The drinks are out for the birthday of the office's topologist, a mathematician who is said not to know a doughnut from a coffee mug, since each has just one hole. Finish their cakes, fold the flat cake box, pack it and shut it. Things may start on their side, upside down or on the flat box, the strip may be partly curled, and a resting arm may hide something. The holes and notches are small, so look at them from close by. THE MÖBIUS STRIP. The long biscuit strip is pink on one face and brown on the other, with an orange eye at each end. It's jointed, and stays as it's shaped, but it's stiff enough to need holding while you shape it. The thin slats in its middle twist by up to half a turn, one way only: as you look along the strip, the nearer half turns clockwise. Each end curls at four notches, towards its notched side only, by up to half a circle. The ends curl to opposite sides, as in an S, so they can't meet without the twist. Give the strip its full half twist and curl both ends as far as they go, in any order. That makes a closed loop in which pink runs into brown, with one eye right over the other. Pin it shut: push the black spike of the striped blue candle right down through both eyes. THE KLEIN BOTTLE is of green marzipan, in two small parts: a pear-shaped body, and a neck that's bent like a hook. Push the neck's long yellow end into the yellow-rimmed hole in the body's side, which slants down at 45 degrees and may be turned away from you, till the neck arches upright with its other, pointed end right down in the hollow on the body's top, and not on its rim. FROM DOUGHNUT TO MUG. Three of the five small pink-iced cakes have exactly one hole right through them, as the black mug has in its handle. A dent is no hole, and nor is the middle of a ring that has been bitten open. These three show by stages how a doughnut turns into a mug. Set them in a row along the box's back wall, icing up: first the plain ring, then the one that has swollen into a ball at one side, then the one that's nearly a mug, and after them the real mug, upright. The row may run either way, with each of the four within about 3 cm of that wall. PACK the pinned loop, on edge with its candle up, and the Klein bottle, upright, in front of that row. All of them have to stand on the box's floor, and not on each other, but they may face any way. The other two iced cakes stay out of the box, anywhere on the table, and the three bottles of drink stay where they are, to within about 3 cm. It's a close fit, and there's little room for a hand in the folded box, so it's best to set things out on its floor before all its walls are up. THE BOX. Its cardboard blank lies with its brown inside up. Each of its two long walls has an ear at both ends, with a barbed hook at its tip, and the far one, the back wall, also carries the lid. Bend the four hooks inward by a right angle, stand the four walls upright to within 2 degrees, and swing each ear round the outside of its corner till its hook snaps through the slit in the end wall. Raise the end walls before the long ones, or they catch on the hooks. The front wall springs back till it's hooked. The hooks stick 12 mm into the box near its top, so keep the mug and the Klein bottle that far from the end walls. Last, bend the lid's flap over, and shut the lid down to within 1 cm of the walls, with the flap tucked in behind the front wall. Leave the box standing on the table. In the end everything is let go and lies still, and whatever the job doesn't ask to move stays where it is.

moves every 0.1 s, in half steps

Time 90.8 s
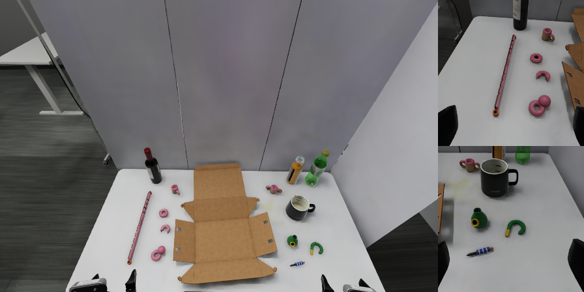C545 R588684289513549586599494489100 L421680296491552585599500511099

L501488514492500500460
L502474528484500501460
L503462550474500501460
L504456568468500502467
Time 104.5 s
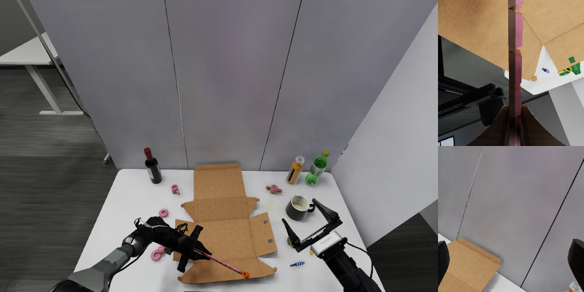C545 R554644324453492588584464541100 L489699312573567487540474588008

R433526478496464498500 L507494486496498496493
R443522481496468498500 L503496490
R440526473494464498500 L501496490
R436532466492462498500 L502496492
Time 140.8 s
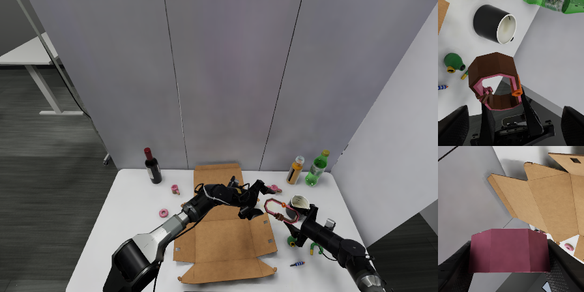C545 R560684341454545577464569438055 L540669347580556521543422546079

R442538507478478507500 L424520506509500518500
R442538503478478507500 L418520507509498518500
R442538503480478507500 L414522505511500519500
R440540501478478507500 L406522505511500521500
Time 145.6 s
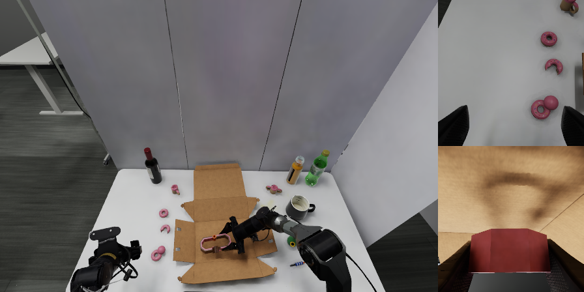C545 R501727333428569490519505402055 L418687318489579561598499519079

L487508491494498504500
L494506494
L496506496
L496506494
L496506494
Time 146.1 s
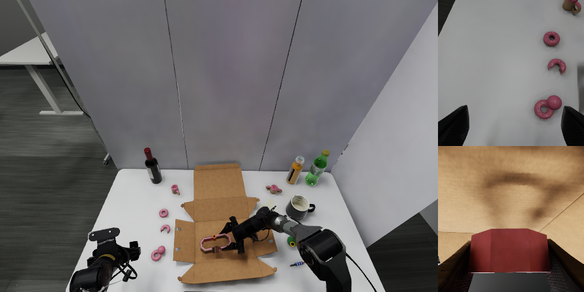C545 R501727333428569490519505402055 L418687317488578561598500519079

L496506496
L494506496
L494506494
L494506494
L496506496
L496506496
L494506494
R500514498 L494504496
R498524498498500500500 L494506496
R500524498 L496506496
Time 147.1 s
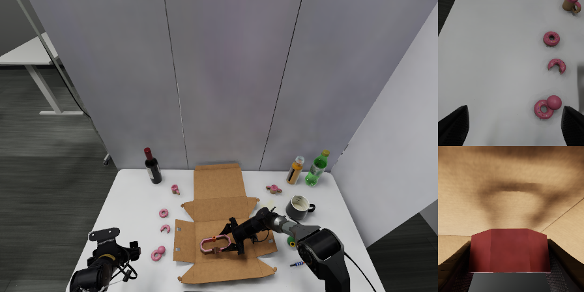C545 R501729332428569489519504402055 L418687317488578561598500519079

R500524502 L496506494
R500522502 L494506494
R500522504 L494506496
R502522504 L496506496
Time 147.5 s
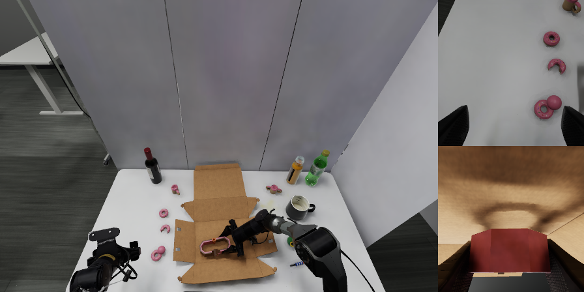C545 R500732332428568488520503402055 L418687317488578561598500519079

R502516506 L496506496
R502516506500502498500 L494506494
R502516506 L494506494
R500516506 L496506494
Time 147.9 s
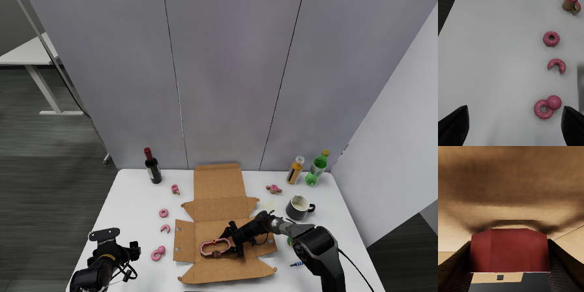C545 R501735331428568487520502402055 L418687317488578561598500519079

R500508508 L496506496
R501504510 L494506496
R503504510 L494506494
R503504510 L494504494
R503504510 L496506496
R503504510 L496506496
R503504510 L494504496
R501502510 L494504496
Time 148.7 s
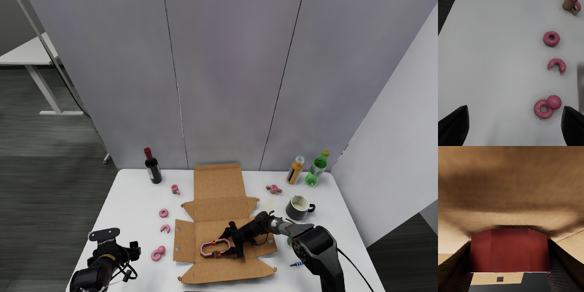C545 R501735331428568487519502402055 L418687317488578561598500519079

R500502508 L494506496
R500500506 L494506496
R500500504 L496504496
R500500504 L496504496
R500500504 L494506496
R500500504 L494504496
R500500504 L494504496
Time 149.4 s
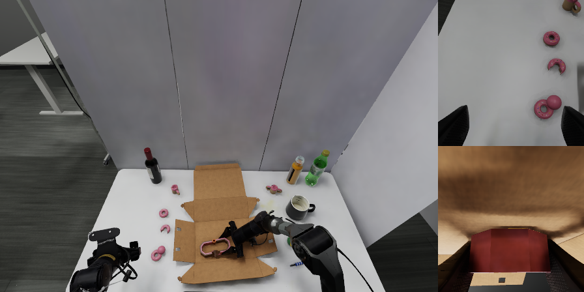C545 R501735332428569488519502402055 L418687317488578561598500519079

L494506496
L494506496
R500500500500500500514 L496504496
R500500500500500500511 L496504496
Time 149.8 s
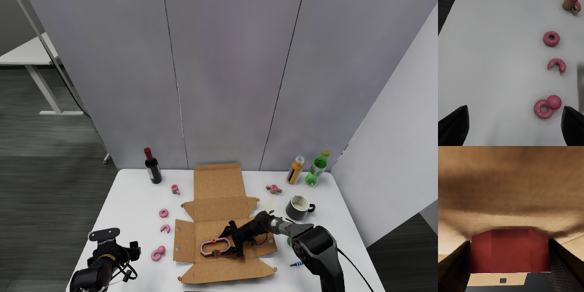C545 R501736332428569488519503402063 L418687317488578561598500519079

R500500500500500500506 L494504496
L494506496
L494506496
L494504496
L494504496
L496506496
L496506496
L494504496
L494504496
L494504496
L494506496
L494504496
L496504496
L496504496
L496504496
L496504498
L496504498
L496504498
R510490501 L504516502494506500495
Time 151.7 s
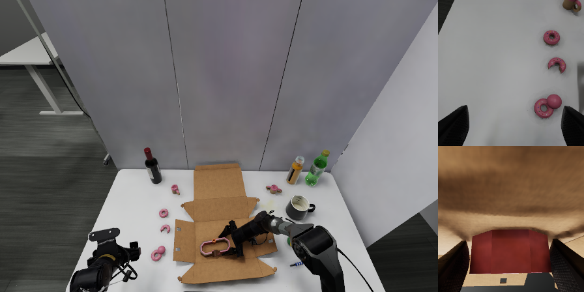C545 R501736332428569488519503402066 L418687317488579561598500519078

R520480507 L512528505492516500495
R534466506502498500500 L525546511488526503490
R549454509 L533556518486534501490
R562448502510496497500 L537562520484536499490
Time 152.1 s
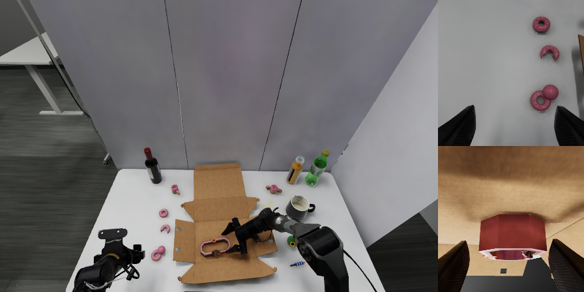C545 R505730334428568489520505402066 L422694318496582557600502505066

R572448492512494493500 L539564522486540499492
R557464489510494493500 L529548516490530499495
R559468485516490491500 L527546515492528500500
R567468478522486491500 L529548514490528501500
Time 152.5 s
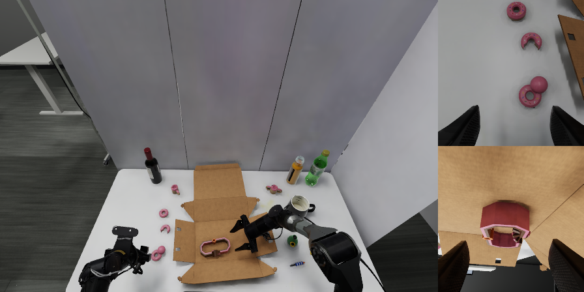C545 R514723333430571491523511403066 L427702320506585552599502486060

R567470478522486491500 L527548515490526499500
R571468476527484488500 L527552515490530499500
R577468474529482486500 L529558516490532499500
R567474476527484486500 L525552513490528501500
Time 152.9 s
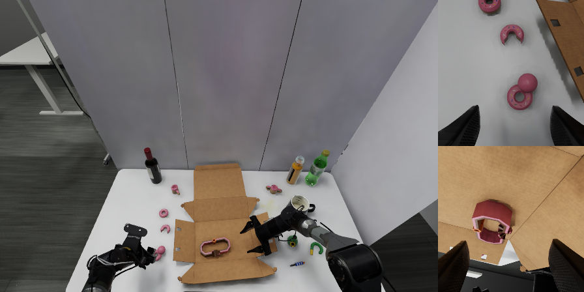C545 R525718329435576496532523408066 L431710323514588546595501469060

R571474478529482484500 L523554515490528501500
R577472476533480482500 L523560517490530503500
R563478482527484486500 L519550513492526502500
R567480482529484484500 L517548511494522502500
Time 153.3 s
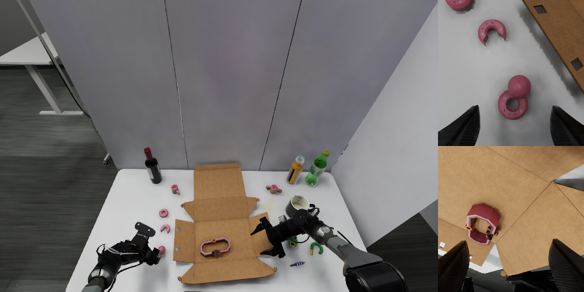C545 R535713326440580502542534416066 L434718325519590539589501454060

R573476480533482480500 L515548511492522500500
R557482483525486485500 L510540507494516500500
R561482483527484480500 L506524504496510500500
R569480482531484478500 L504512502
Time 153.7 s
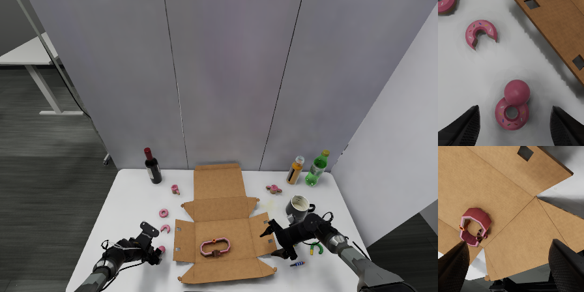C545 R544709323447584510552542425066 L436722326522591536585501447060

R581474479537480474500 L504510498
R585474479538480470500 L504508496
R583474479538480468500 L502508496
R583474479538480466500 L502508496
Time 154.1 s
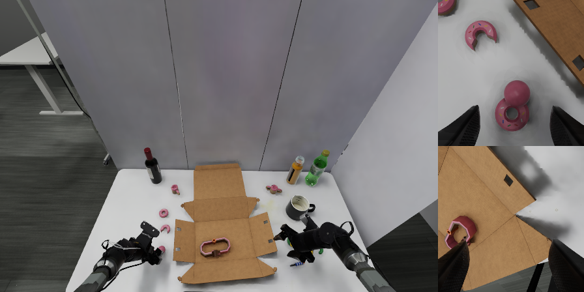C545 R557704320458588522566547441066 L436722327522591536584501446060

R583474481536482464500 L502508496
R583474481534482462500 L502508496
R581474479532484460500 L502508496
R581474477532484458500 L502508496
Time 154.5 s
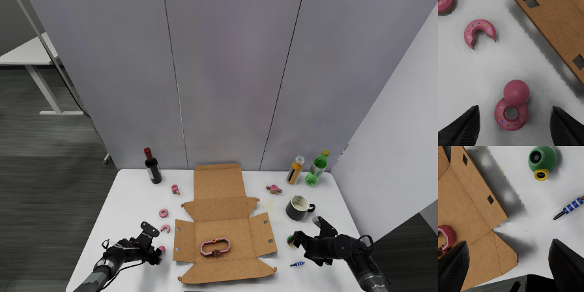C545 R569699317472589535579542456066 L436723326522591536584501446060

R581472475530486456500 L502506498
R579472476530486456500
R579470476527488454500
R573470476523490455500
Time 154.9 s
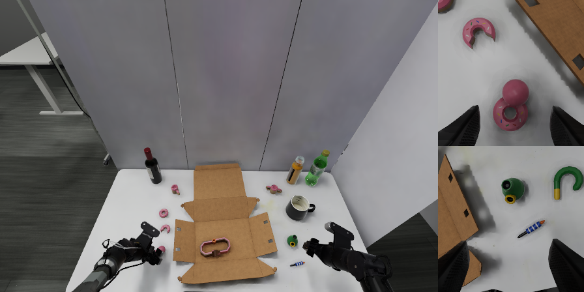C545 R580694312489588547590529467066 L436723326522591535585500447060

R555478483518494465500
R547482483514496469500
R541484486513496473500
R539484486513496473500
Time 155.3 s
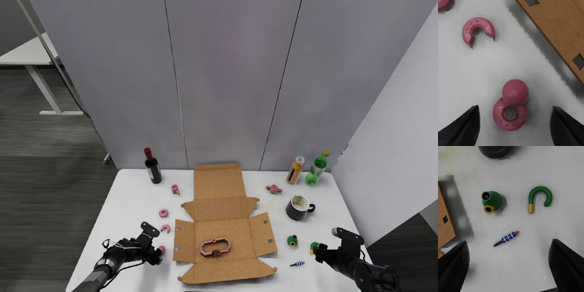C545 R587690309500585553594517471066 L436724326522591535585500447060

R535486488511496477500
R526490493507498484500
R522492495507498486500
R522492495507498486500
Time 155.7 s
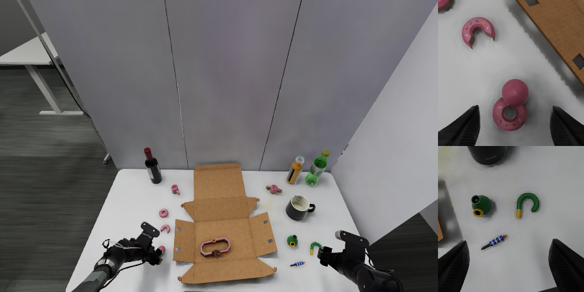C545 R590689308506583555596511473066 L436724326522591535585500447060

R524492493507498484500
R524490493507498484500
R524490493507500484500
R520492495505500486500
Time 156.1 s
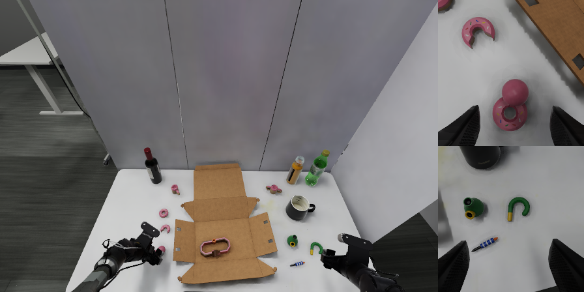C545 R592687306511581558596506474066 L436724326522591535585500447060

R514494497505500490500
R510498501504500494500
R506498502
R506498502
R506498504
R506498504
R506498502
R506498502
R506498504
R506498504
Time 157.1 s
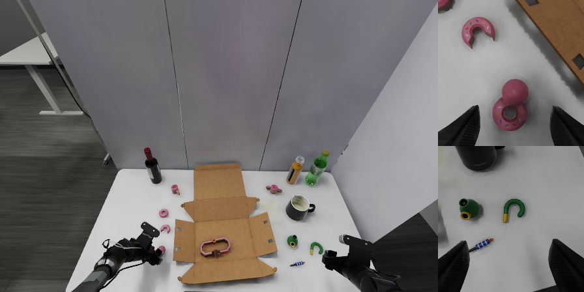C545 R593687305512580558597504474066 L436724326522591535585500447060

R504498504
R504498504
R504498504
R506498502 L504514504
R506498502 L507528510
R504498504 L509536514
R504498504 L509536518
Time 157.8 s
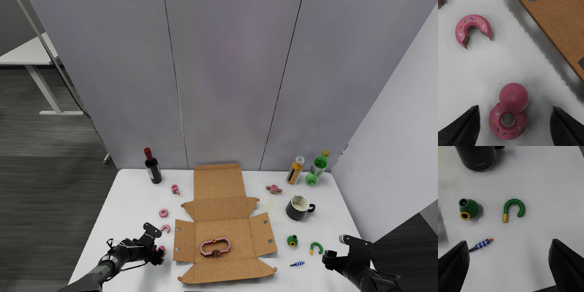C545 R593687305512580558597504474066 L437728327522591534585499447060

R504498504 L509530516
R506498504 L507526514
R506498504 L505520510
R504498504 L504518508
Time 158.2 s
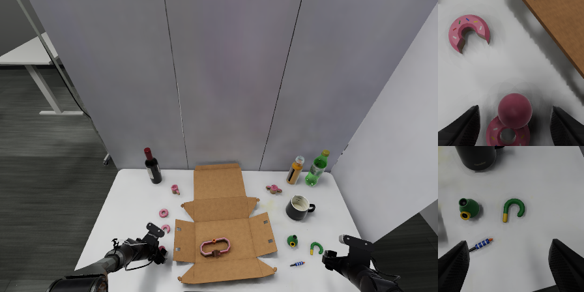C545 R593687305512580558597504474066 L438733329522591535585500447060

R504498504 L504516508
R504496504 L504516506
R504496504 L504516506
R504496504 L504512506
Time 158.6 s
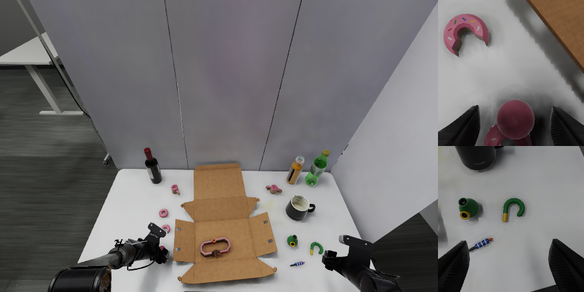C545 R593687305512581558597504474066 L439735331522591535585500447060

R504496504 L502508504
R504496504 L502502500
R504496504
R504496504
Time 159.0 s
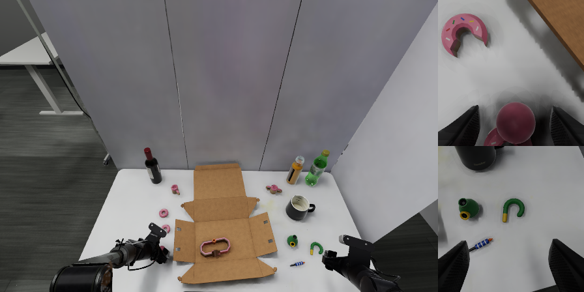C545 R593687305513580558597503474066 L439736331522591535585500447060

R504496504
R502496502
R502498502
hold
L500498502500500500495
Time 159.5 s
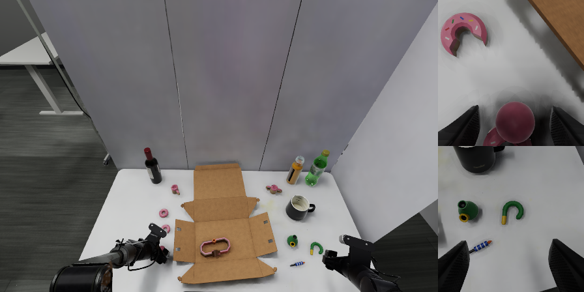C545 R594687306513579559597503474066 L439736331522591535585500447059

L500500502500500500495
L500498502500500500490
L500498502500500500490
L498498502500500500490
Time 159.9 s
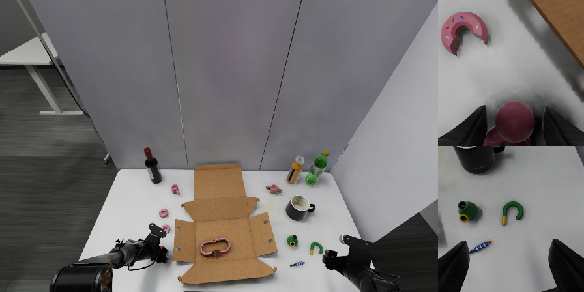C545 R594687306513579559597503474066 L439736331522591535585500448046

L498498502502500500490
L500498502502500500490
L498498502502500500490
L498498502500500500490
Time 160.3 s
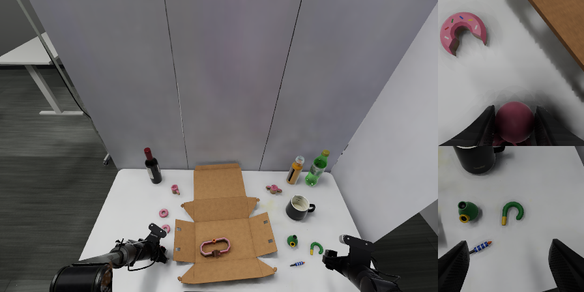C545 R594687306513579559597503474066 L439736331522591535585500447033

L498498502500500500490
L498498502500500500490
L498498504500500500495
L498498504500500500495
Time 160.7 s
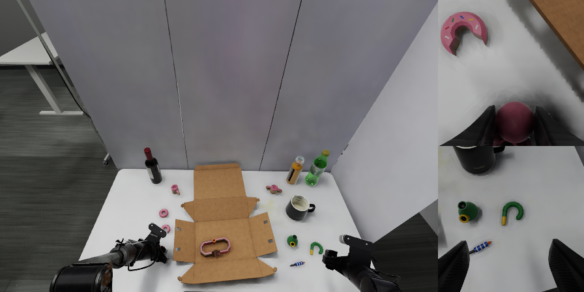C545 R594687306513579559597503474066 L439736331522591535585500448032

L498498504502500500495
L498498504502500500505
hold
hold
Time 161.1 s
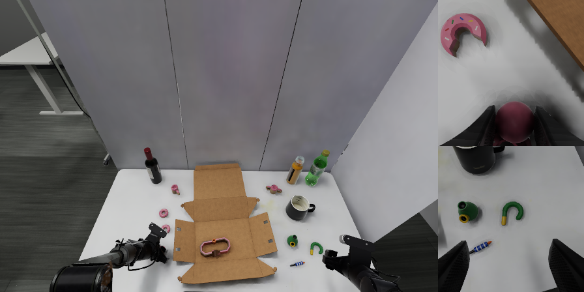C545 R594687306514579559597503474066 L439736331522591535585500447032

hold
L500480504
L502462508
L514436527504496498500
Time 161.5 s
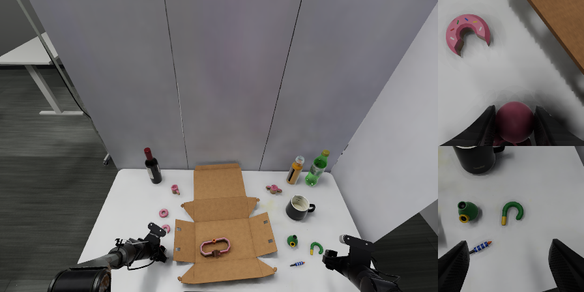C545 R594687306514579559597503474066 L439733331521591535586500448032

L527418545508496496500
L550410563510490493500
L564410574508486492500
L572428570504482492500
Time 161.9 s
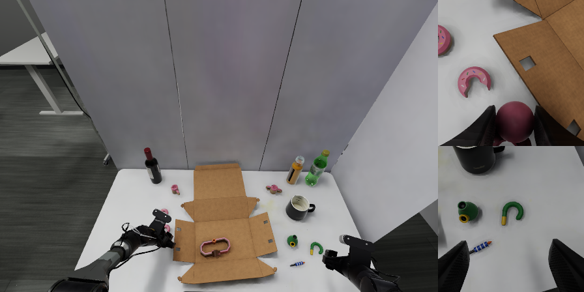C545 R594687306514579559597503474066 L447721341523589540588498452032

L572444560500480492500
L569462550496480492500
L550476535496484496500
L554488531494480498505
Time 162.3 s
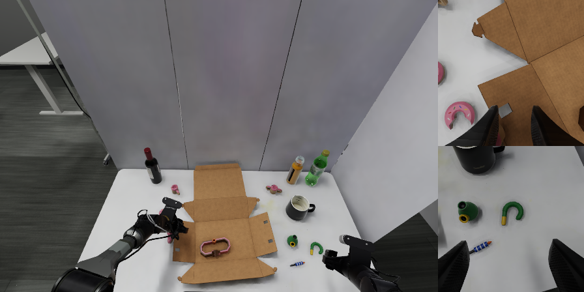C545 R594687306514579559597503474066 L458714349523588541592494462027

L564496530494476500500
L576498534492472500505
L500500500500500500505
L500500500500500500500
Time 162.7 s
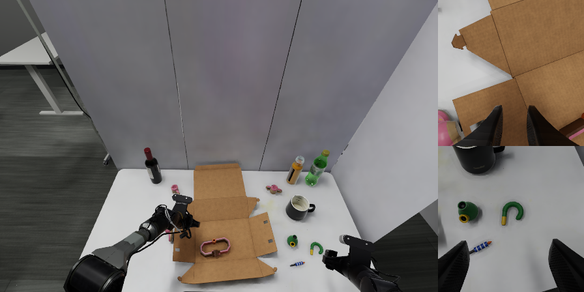C545 R594687306514579559597503474066 L465715351519590539595493470020

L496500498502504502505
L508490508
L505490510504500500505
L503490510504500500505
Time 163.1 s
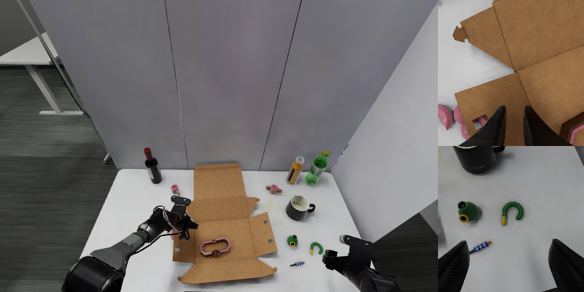C545 R594687306514579559597503474066 L465716350519590538595493470014

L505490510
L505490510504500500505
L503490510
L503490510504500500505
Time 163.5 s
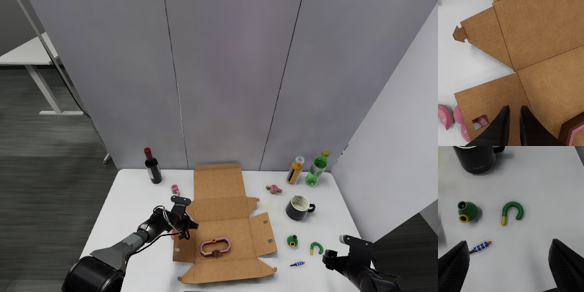C545 R594687306514579559597503474066 L465716350519590538595493470008

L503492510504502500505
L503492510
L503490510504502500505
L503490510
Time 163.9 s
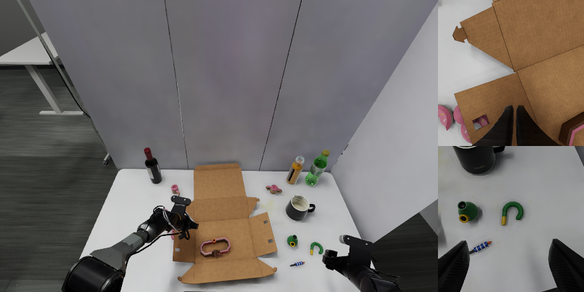C545 R594687306514579559597503474066 L465716350519590538595493470002

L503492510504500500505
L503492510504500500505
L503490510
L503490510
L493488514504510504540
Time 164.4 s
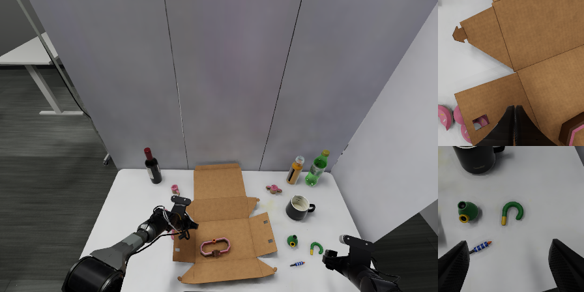C545 R594687306514579559597503474066 L465716350519590538595493469006

L483484519504518508540
L473482522505530512540
L463484522505536514540
L459488518503544516540
